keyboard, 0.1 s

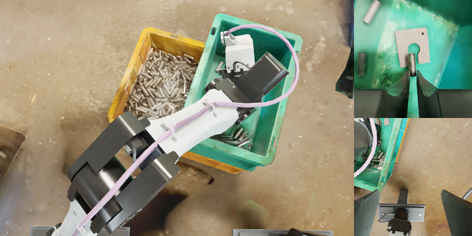R 283 396 166, -1 89 46, 100 1 1, 87. L 159 688 267, 19 76 62, 96 -26 2, 9. Camera 907, -1 96 27, 100 1 0

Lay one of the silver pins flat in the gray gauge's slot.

L> f3 x9
